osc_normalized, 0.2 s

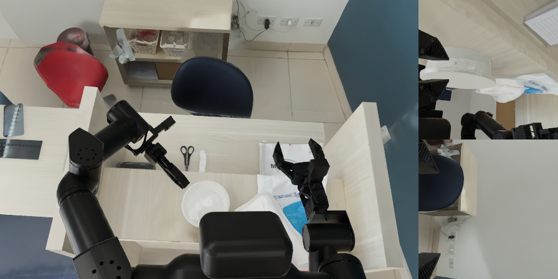R 480 -214 403, 96 17 -24, 17 -99 -3, 103. L 336 136 315, -61 -73 -31, -20 -24 95, 28. Camera -2 58 1432, 41 0 -91, 5 -100 2

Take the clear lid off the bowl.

[0.000, 0.000, 0.000, 0.000, 0.000, 0.000, -1.00, 0.007, 0.006, 0.005, 0.000, 0.000, 0.000, 0.47]
